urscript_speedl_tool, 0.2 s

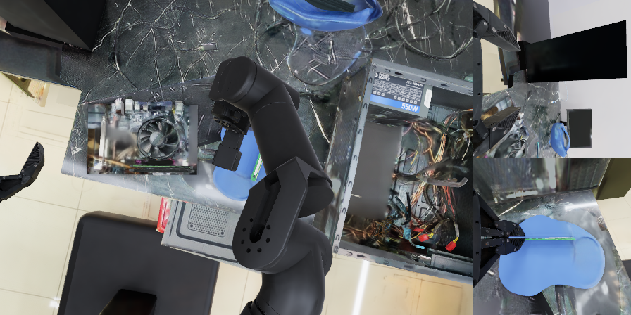R 132 910 114, 41 90 -14, -85 44 31, 3. L -391 794 107, 34 25 91, 93 3 -36, 108. Camera 950, 7 100 6, 100 -7 0

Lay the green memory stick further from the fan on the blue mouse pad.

speedl(in_tool([0.005, 0.024, 0.005, -0.01, -0.02, -0.02]), a=5) # right
rq_move(230) # right
speedl(in_tool([0.000, 0.000, 0.000, 0.00, 0.00, 0.00]), a=5) # left
rq_move(0) # left
